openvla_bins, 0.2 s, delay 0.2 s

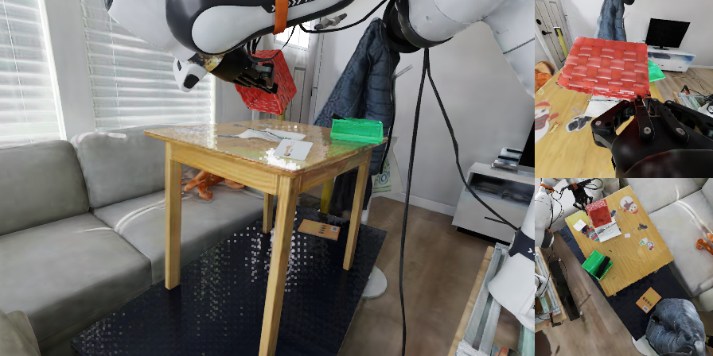R 6 -203 635, 61 15 78, 76 17 -63, 11. Camera 146, 7 -95 -32

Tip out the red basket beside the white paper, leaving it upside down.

112 124 140 131 110 121 0
